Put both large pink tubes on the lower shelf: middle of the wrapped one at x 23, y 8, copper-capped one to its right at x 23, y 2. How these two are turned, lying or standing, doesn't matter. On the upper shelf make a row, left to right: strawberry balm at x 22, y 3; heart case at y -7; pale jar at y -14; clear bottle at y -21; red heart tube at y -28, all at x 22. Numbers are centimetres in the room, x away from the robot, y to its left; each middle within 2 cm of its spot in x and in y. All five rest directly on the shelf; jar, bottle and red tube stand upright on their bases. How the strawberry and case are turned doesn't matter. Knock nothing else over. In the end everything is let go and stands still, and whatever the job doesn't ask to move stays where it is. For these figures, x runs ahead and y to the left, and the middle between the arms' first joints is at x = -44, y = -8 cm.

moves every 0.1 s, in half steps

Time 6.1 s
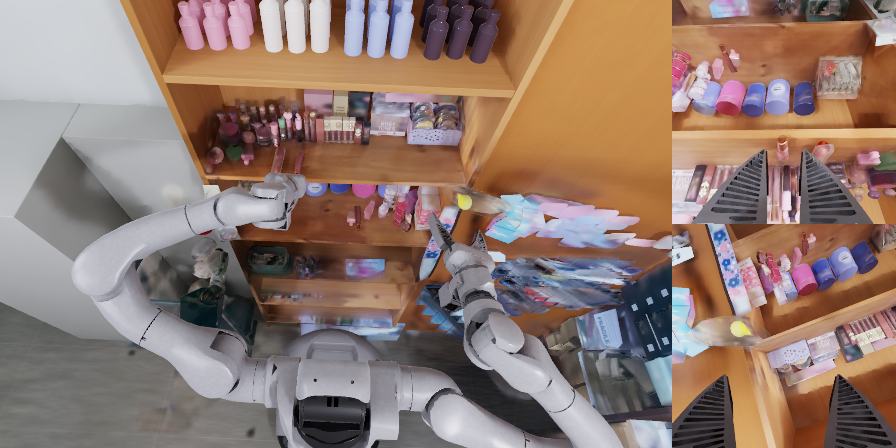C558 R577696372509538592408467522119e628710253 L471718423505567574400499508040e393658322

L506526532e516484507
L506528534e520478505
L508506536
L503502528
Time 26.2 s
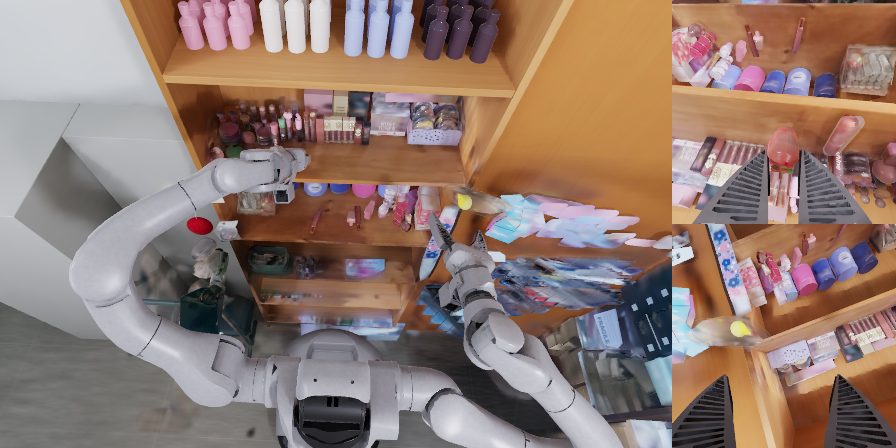C558 R577696372509538592408467522119e628710253 L477711438518568571402515511036e408640314

L525508557504510500500
L518508539502506500500
L513512529500506502500
L511516525
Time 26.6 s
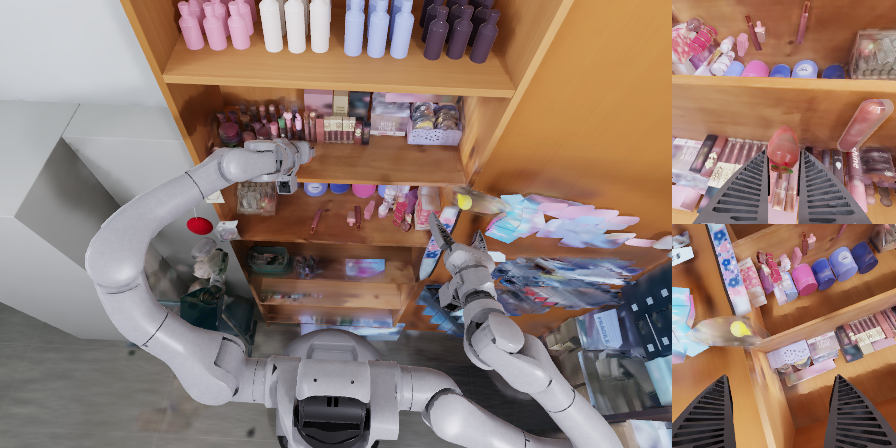C558 R577696372509538592408467522119e628710253 L480714446521567571402515515036e411640320

L509516524502504500500
L509512522
L505504514
L503504512
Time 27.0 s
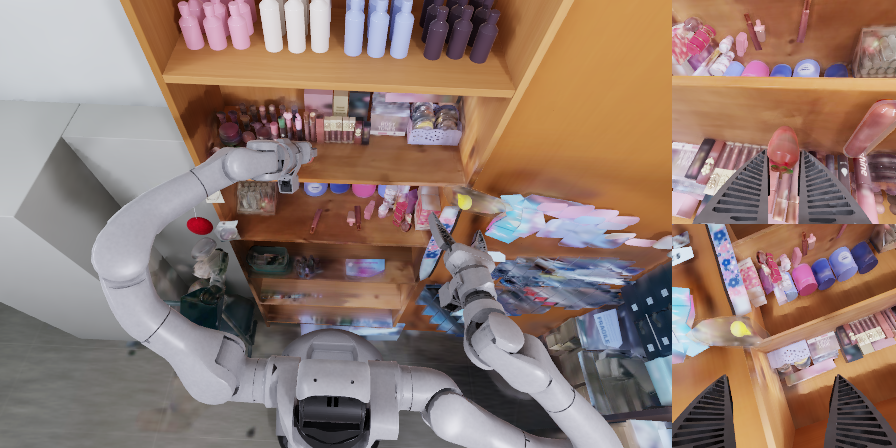C558 R577696372509538592408467522119e628710253 L481716448522567571403515516036e412641322

L505504512
L505506512
L502506510
L502506510
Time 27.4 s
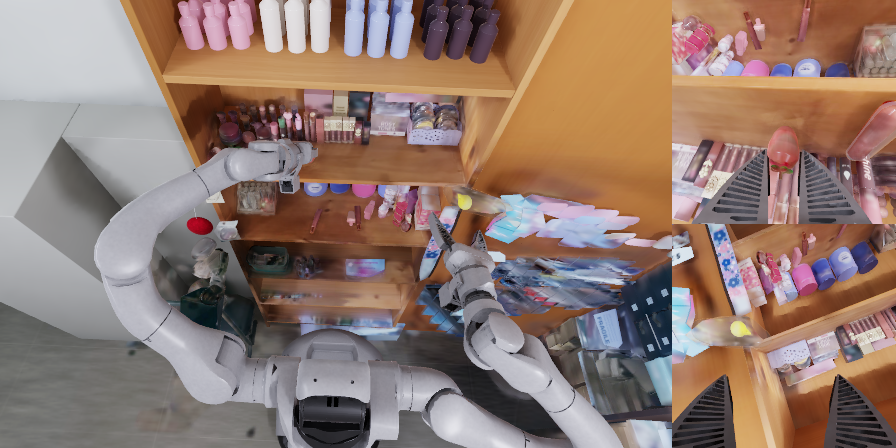C558 R577696372509538592408467522119e628710253 L482718449523567571403515517036e412642323

L502508510
L502506508
L502502506
L502500506
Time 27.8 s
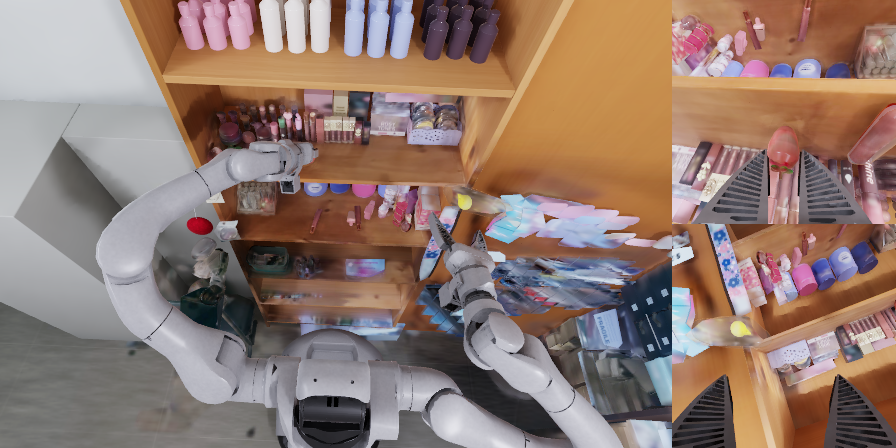C558 R577696372509538592408467522119e628710253 L482719450523567571403515517036e413642324

L500498506
L500498504
L500498504
L500498504
L500498504
L500498504
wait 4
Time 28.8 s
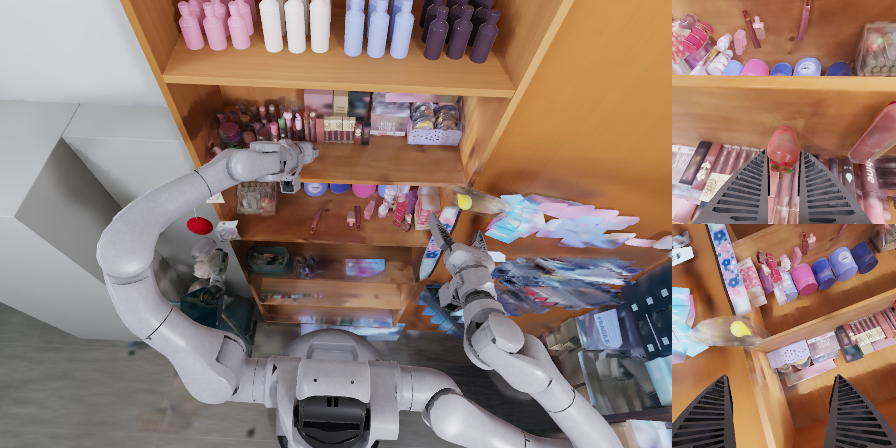C558 R577696372509538592408467522119e628710253 L482719450523567571403515517036e413642324

L500500502500500500517
L500500500500500500517
L500500500500502500510
hold
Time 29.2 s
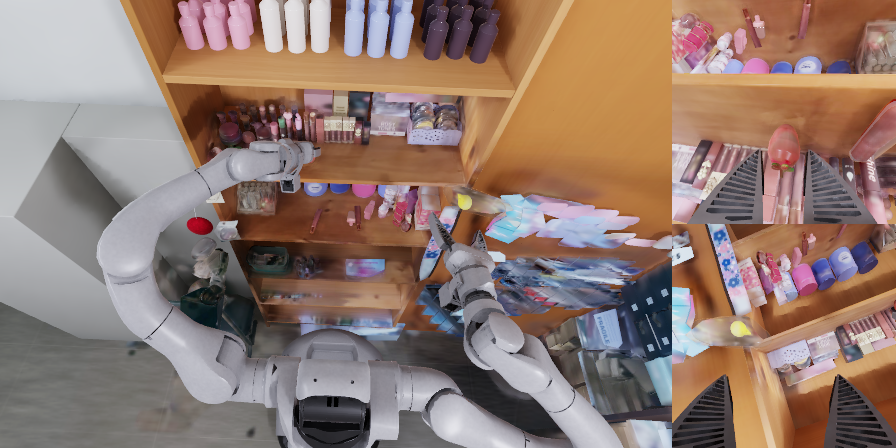C558 R577696372509538592408467522119e628710253 L482719451523566571403515517051e413642324

hold
hold
L495490482
L490476468
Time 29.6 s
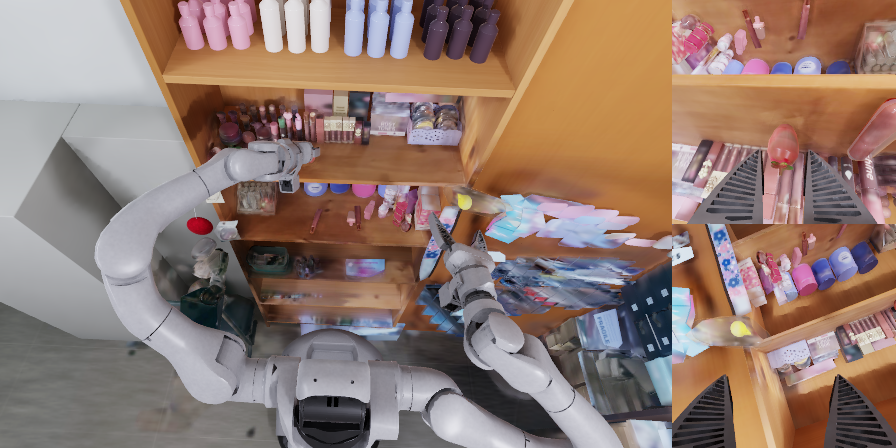C558 R577696372509538592408467522119e628710253 L481717449523566571403515518051e412642323

L486458451
L481448439
L488464459
L497486482
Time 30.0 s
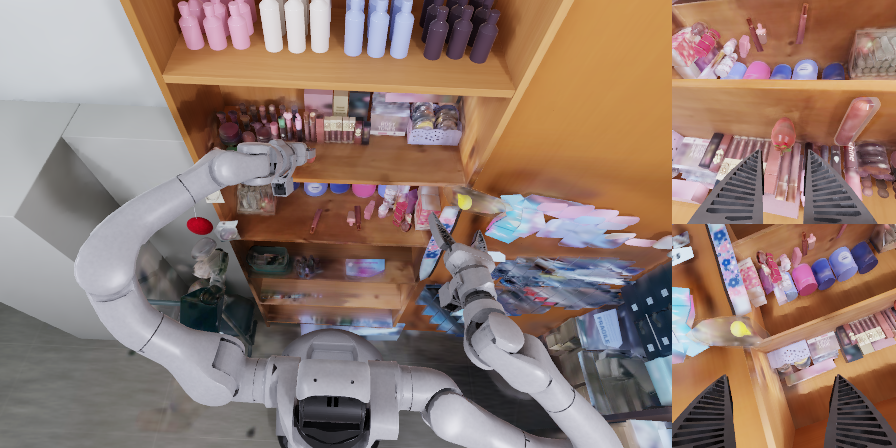C558 R577696372509538592408467522119e628710253 L479710442523566571403515518051e408641316

L502502494
L502504494
L500504494
L500504494
L502502496
L502502496
L502502496
L502502496
L502502496
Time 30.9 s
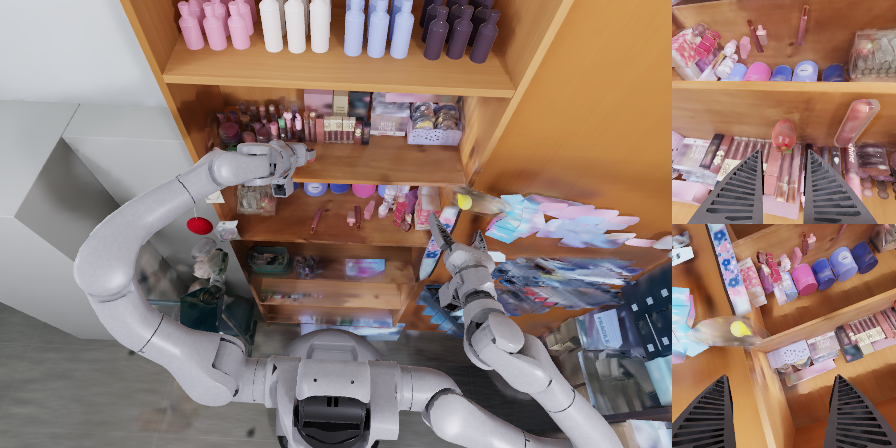C558 R577696372509538592408467522119e628710253 L479710441523566571403515518051e407641315

hold
hold
hold
L451512490502494510500e483504485
L366534471503486528500e454514456
